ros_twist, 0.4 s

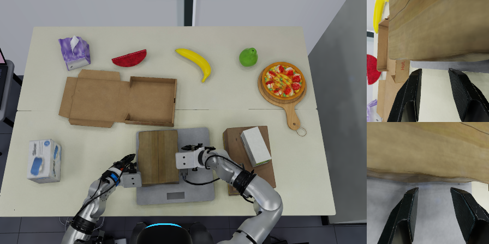R 332 -48 66, 32 58 -75, 91 2 41, 37. L 323 125 56, 66 -49 -57, -66 -2 -75, 31. Camera 65 -31 1081, 36 -2 -93, -4 -100 0

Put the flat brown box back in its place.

right_twist: {linear: {x: 0.001, y: 0.000, z: 0.000}, angular: {x: 0.00, y: 0.00, z: 0.00}}
right_gripper: {position: 0.037}
left_twist: {linear: {x: 0.000, y: 0.001, z: -0.001}, angular: {x: 0.00, y: 0.00, z: 0.00}}
left_gripper: {position: 0.031}
